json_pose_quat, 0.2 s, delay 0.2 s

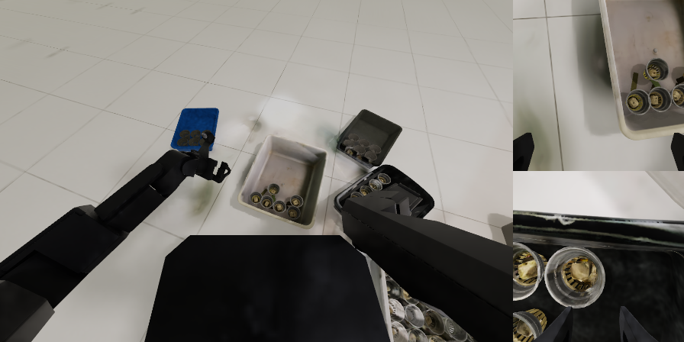R 368 -510 109, -22 -32 -92, -57 81 -15, 33. L 528 169 305, 43 -38 -82, -48 -86 15, 98. Base. Camera 219 26 809, 50 0 -87, 0 -100 0
{"right": {"position": [0.368, -0.510, 0.109], "rotation": [0.154, 0.285, -0.938, 0.126], "gripper": 0.033}, "left": {"position": [0.528, 0.169, 0.305], "rotation": [0.144, 0.928, -0.219, 0.266], "gripper": 0.098}, "base": [0.000, 0.000, 0.000]}

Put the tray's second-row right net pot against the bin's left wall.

{"right": {"position": [0.370, -0.512, 0.105], "rotation": [0.151, 0.283, -0.938, 0.135], "gripper": 0.034}, "left": {"position": [0.527, 0.168, 0.305], "gripper": 0.100}}
